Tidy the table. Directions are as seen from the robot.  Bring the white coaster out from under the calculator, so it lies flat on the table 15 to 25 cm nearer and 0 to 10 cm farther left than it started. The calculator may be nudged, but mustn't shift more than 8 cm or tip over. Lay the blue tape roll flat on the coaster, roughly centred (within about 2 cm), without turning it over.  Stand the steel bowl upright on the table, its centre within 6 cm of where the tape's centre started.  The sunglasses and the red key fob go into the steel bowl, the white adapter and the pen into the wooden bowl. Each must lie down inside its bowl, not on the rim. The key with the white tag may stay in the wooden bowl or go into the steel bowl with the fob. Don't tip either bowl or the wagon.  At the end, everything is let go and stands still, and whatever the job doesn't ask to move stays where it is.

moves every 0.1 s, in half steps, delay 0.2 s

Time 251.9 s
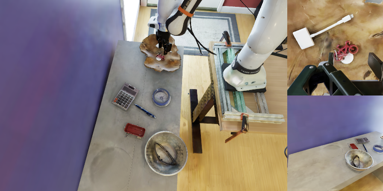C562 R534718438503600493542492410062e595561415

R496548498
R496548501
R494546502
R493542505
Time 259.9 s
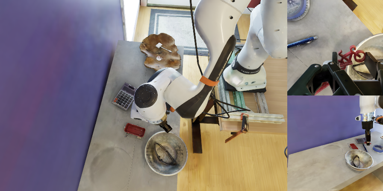C562 R526698311524596512559496419051e581566372

R550580418514500500490
R522612455513502501490
R498636480511504502490
R481634494508506504490
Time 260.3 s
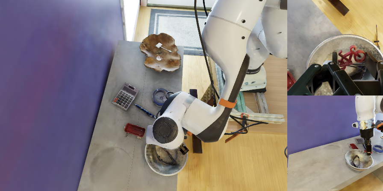C562 R539704296526595517562497421051e578571365

R473626500506506505490
R474600498506504505490
R476578497506504508490
R477554495506502508490
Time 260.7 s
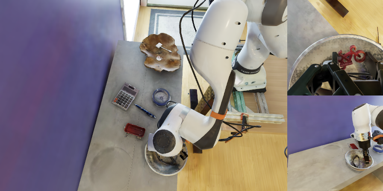C562 R539719296529594517561496421051e572579361

R478536496507502510490
R479528498507502510490
R481524501507502510490
R482526503507502510490
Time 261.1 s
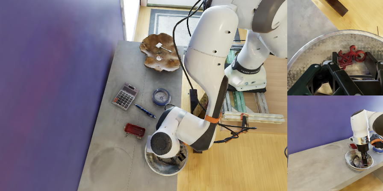C562 R539723295529594516561495421051e570582360

R483526504509502509490
R487524502507502507490
R492518499503502505490
R494510499
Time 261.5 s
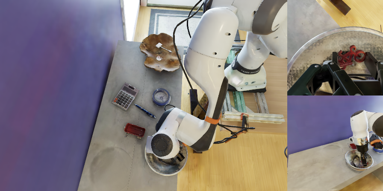C562 R538724295527595518560498420051e570583359

R496502501
R497496502
R498496501
R501496502
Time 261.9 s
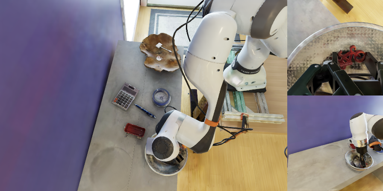C562 R536727295525595519560500420051e569584358

R504496502
R504496502
R504496502
R504496502
R504496502
R504496502
R504496502500500500514
R504494502500500500511
R504488502500500500511
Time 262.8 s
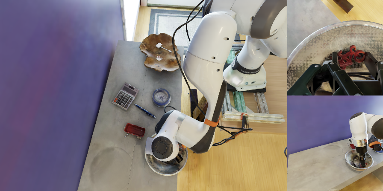C562 R536727295525595519560500420051e569584358

R504482502500500500505
R504448502
R505416504
R507384507501512502500
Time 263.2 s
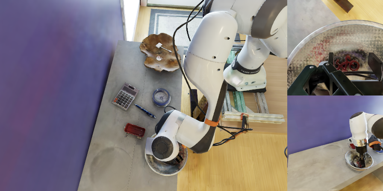C562 R536725294524595519560501420062e570582358

R511362512501526502500
R500386534502542506500
R490418556501550509500
R478462579501560509500
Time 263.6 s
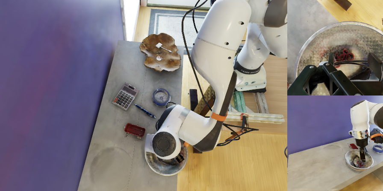C562 R534711293522596517555502416062e574576361

R468492591501566512500
R457514599498570514500
R452522602497572517500
R449522605497574517500
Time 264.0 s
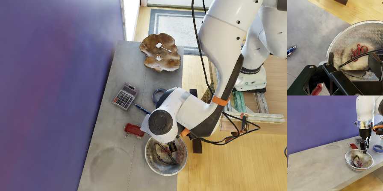C562 R528705306519597512524507403062e580568367

R449520605495574518500
R449518605495574518500
R451516603495572518500
R451516603497572517500
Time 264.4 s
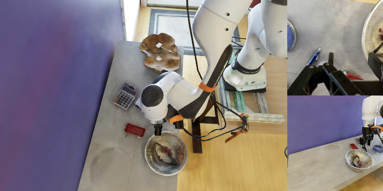C562 R518709323513599505487507401062e581566372

R452518602497572517500
R459514588496564515500
R467512572496554512500
R483506542497536510500
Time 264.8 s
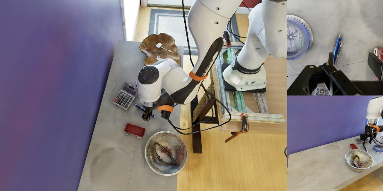C562 R509713339504600502454504412062e581565376

R494500516498520504500
R503498500497510502500
R504496495498506501500
R504496495
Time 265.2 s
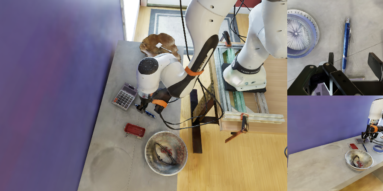C562 R507714345501600501442502418062e580565377

R503496498
R503496498
hold
hold
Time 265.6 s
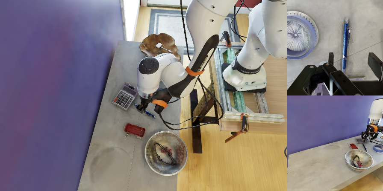C562 R507714345501600501441501420062e581565377

hold
hold
hold
hold
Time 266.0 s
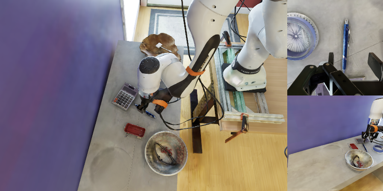C562 R507713345501600500440501420062e581565377

R492524506500500500474
R485548510500498500474
R480574514499498498477
R478594513499498498487
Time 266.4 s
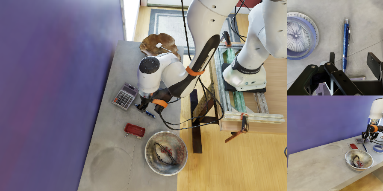C562 R507714345500600501440501420049e580566376

R477596509
R477592502
R478574496502494499500
R478560493502492499500
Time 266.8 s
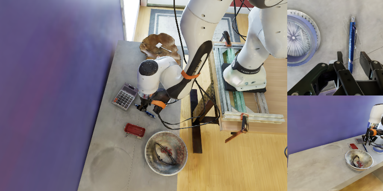C562 R507725348501600499438500421036e575571376

R478542493503492500500
R479528495501492502500
R482520498501494502500
R483516500501494502500
